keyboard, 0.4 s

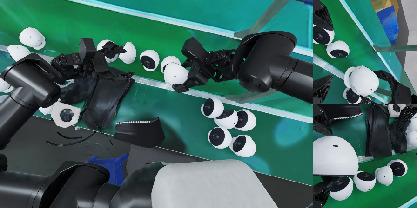R 76 637 230, -51 84 18, 42 5 91, 90. L -107 598 279, 78 52 34, 37 5 -93, 92. Camera 932, -1 99 17, 100 1 0

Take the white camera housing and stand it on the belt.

R> a21 r41 i1 q17 j1 x11 L> d55 r47 s32 i3 e10 j6
